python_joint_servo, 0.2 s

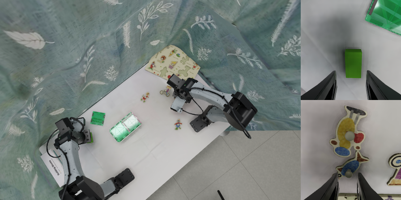R joints 16 78 38 -50 0 -104, 182 -260 31, -1 -1 -100, 87 50 -1, 29. L joints -2 99 64 -53 0 22, 306 303 58, 4 0 -100, -39 -92 -2, 43. Camera 126 -4 1091, 13 -9 -99, -58 -82 0
right.servo_j([0.272, 1.369, 0.655, -0.866, 0.003, -1.815])
right.gripper.move(0.029)
left.servo_j([-0.028, 1.733, 1.122, -0.927, -0.001, 0.379])
left.gripper.move(0.043)

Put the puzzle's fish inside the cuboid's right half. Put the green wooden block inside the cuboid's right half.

right.servo_j([0.262, 1.397, 0.632, -0.817, 0.002, -1.814])
right.gripper.move(0.027)
left.servo_j([-0.026, 1.776, 1.068, -0.880, 0.002, 0.382])
left.gripper.move(0.042)
